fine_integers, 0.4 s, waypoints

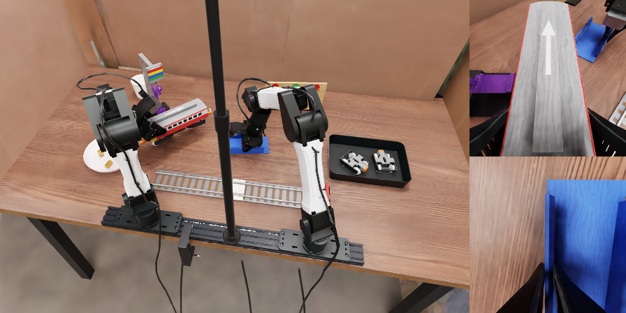R 341 2 27, -4 26 -97, 98 19 1, 8. L 301 302 133, 55 -55 -63, -71 -70 -1, 69. Camera -472 -96 919, 65 11 -75, 17 -99 0
34086,211,2731,-18592,-22646,-2556,805,30121,30209,13290,23783,-10042,11356,6854

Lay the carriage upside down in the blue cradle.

32913,21,4106,-18942,-22475,-3003,0,30121,30210,13288,23809,-10052,11339,2728
